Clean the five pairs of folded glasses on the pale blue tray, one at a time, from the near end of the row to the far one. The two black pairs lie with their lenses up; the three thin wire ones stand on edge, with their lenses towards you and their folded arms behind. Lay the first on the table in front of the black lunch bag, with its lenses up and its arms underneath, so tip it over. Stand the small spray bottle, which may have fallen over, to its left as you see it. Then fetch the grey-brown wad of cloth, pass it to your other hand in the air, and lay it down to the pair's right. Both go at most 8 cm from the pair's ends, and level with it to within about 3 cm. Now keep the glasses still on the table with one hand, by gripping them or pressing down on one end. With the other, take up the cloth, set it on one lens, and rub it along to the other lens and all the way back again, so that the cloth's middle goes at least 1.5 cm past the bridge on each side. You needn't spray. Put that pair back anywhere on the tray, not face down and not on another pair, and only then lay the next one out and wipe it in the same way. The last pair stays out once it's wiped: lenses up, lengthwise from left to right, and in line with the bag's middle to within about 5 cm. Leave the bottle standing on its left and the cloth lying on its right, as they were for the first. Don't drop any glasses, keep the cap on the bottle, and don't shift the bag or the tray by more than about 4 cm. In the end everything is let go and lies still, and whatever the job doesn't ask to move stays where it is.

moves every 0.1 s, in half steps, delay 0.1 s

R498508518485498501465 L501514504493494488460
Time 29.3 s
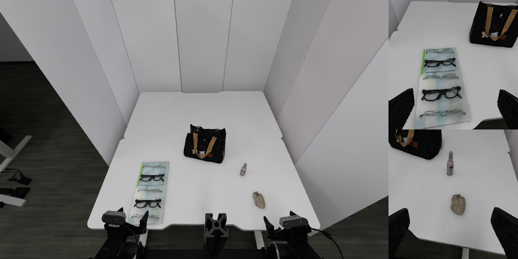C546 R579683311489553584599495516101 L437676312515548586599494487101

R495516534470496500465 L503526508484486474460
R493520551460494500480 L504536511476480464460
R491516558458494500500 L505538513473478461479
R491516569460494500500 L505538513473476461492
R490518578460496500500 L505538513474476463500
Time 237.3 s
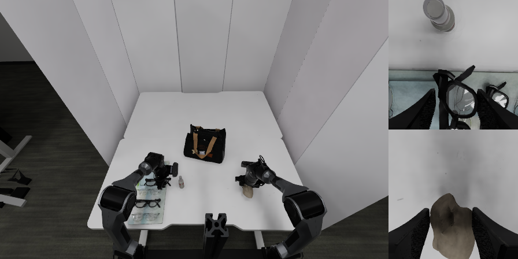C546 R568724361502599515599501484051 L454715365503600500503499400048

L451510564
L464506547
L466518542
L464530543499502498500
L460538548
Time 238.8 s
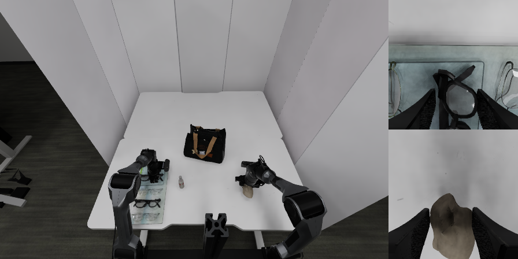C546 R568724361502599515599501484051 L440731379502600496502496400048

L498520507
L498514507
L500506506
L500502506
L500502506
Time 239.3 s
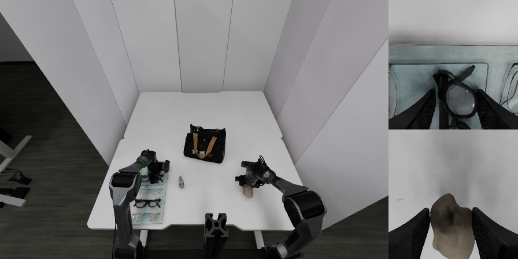C546 R568724361502599515599501484051 L440733380502600496502496400048

L500502506
L500502506
L500502506
L499502504
hold
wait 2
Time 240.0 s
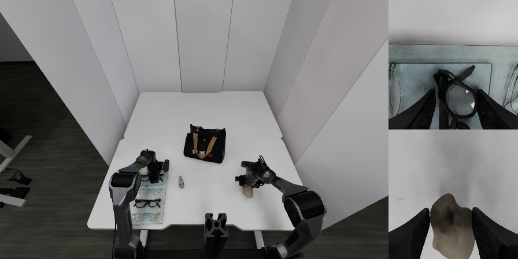C546 R568724361502599515599501484051 L440733381503600498503498400048

hold
L501502497498500501515
L501502497498500501515
L499500498500500500509
hold
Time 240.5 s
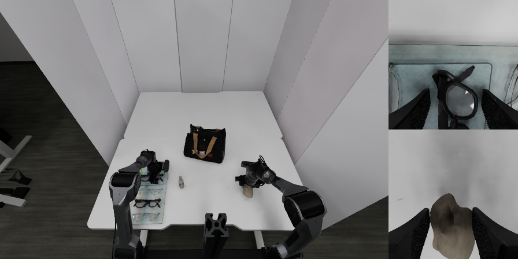C546 R568724361502599515599501484051 L440734380503600497503497400062

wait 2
L500466500
L500432500
L501404502
L501390502
L498422501498454501500
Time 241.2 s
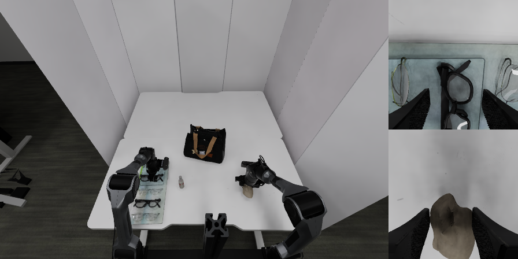C546 R568724361502599515599501484051 L440725381504600498502498400062

L497458499498406501500
L497482499496370499500
L498488501498358501500
L498490501498356501500
L497490503498356501500
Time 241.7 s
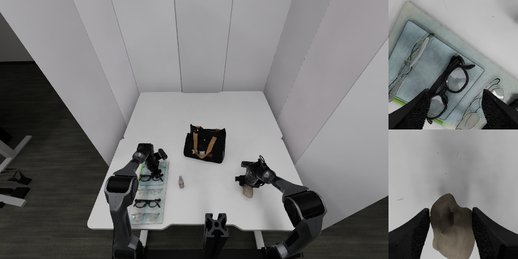C546 R568724361502599515599501484051 L440718381505600499573496432062

L496488501498356501500
L496490501498356501500
L496490501498356501500
L496490501498356501500
L498488501498356501500
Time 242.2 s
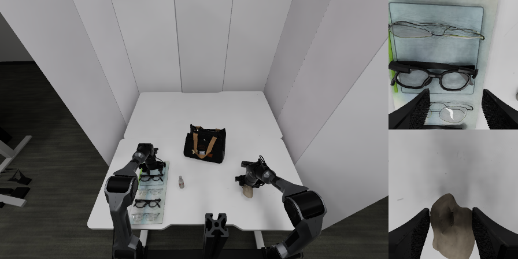C546 R568724361502599515599501484051 L439718381504600501598496517062

L498490501498356501500
L499488515502386499500
L500486530506418498500
L502486542508440497500
L502490546508448497500
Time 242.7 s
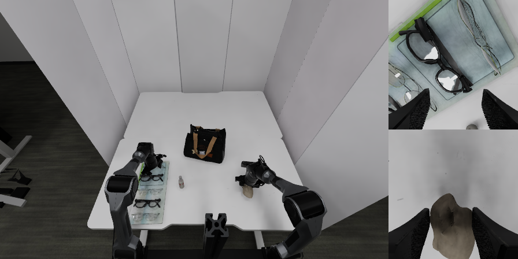C546 R568724361502599515599501484051 L439717382502600504554496584062

L502492546509448497500
L502492546509448497500
L501492533508464497500
L501492533508468497500
L500492534508468497500
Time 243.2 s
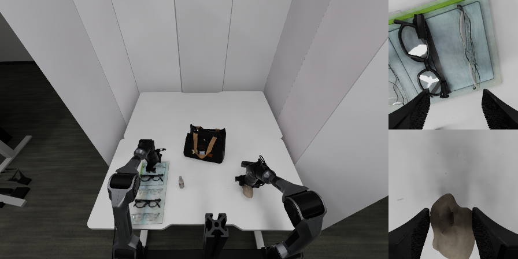C546 R568724361502599515599501484051 L440717389502600508526492596062

L500492536508468497500
L501494527506476500500
L500494523506480500500
L498494524506480500500
L498492529506478500500
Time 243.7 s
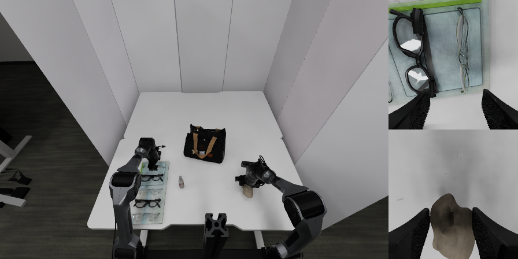C546 R568724361502599515599501484051 L440717393501599510507489599062

L498490530508478499500
L497492527506480500500
L499492520505486502500
L498494513505492502500
L497494510
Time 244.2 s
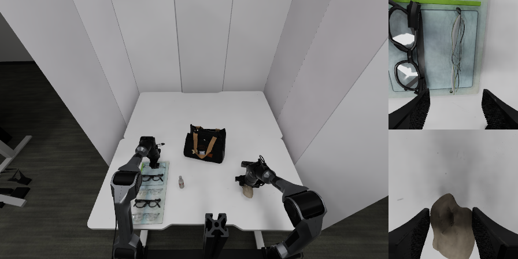C546 R568724361502599515599501484051 L440717396501599513496488599062

L497494510
L497494510
L498494507
L498494507
L500494506
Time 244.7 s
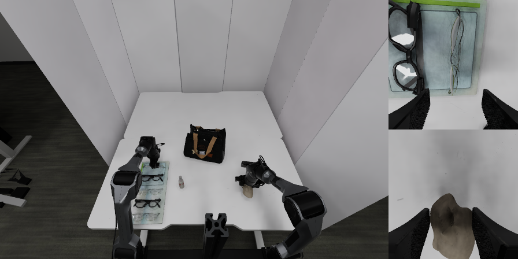C546 R568724361502599515599501484051 L440717397500599513495487599062

L499496504
hold
hold
hold
L498520501492502501484
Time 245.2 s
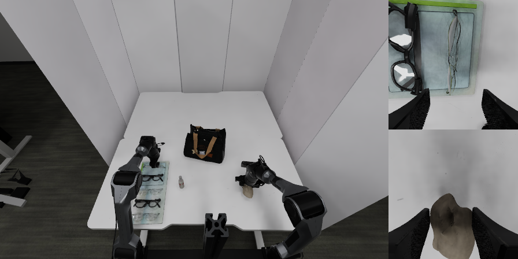C546 R568724361502599515599501484051 L440716397500599514495486599062

L496536501485502501484
L497536497484502502492
L496538489484500502500
L496532489485500501500
L497530491487500500500
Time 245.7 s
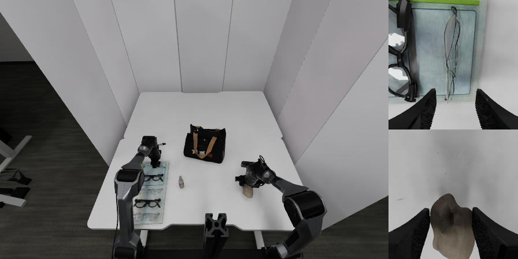C546 R568724361502599515599501484051 L440723399499600509495491600047

L497526491489502500500
L497524491492502501500
L497522491492502501500
L497520491492500501500
L497520492492500501500
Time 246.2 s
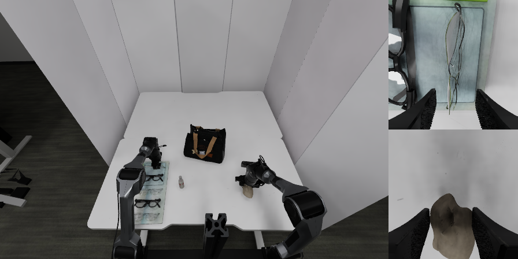C546 R568724361502599515599501484051 L440727399499600505495495600047

L497516492492500501500
L497510492494502500500
L497506491
L497504491
L497502491
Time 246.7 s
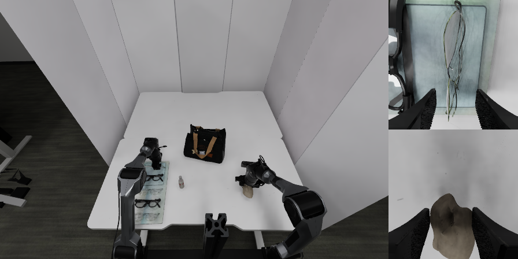C546 R568724361502599515599501484051 L440729399499600503495497600047

L497502491
L497502491
L497502492
L498502494
L499502496
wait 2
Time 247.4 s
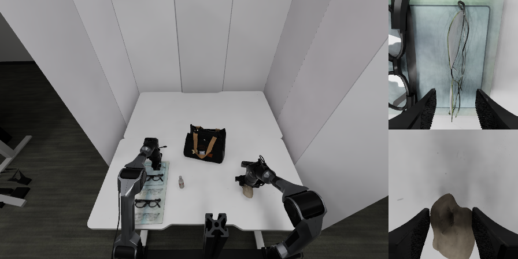C546 R568724361502599515599501484051 L440729398499600502496498600047

L500502500500500500460
L500502500500500500460
L500500500500500500475
L500500500500500500494
hold
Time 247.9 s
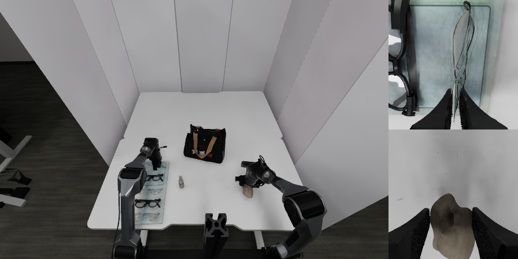C546 R568724361502599515599501484051 L440729398499600502496498600007

hold
hold
L500470500508500499500
L500440500516500498500
L501414504525500498500
L502402510531498497500
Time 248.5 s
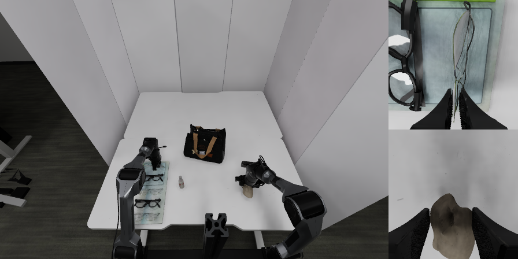C546 R568724361502599515599501484051 L440725397499600504496496600007

L500432513524546502500
L502464510515592512500
L500488506509626518500
L499494504507638521500
L500492506507642521500
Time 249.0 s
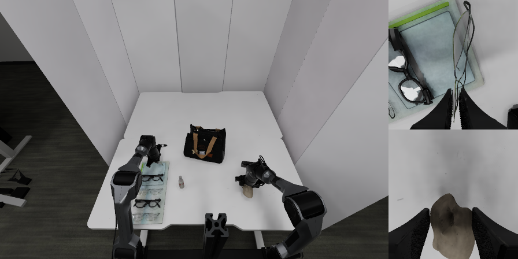C546 R568724361502599515599501484051 L440716397501599514553488584007

L499488509508642523500
L499488509508642523500
L497488510508642523500
L512476485511602519500
L524466461512562517500
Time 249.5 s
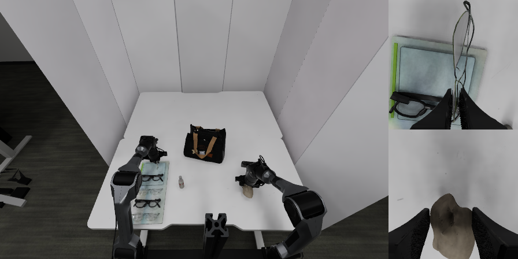C546 R568724361502599515599501484051 L440716397503599513599496510007

L533456445514532514500
L533462461514520510500
L533464461514518510500
L537464455515518512500
L542462445515520512500
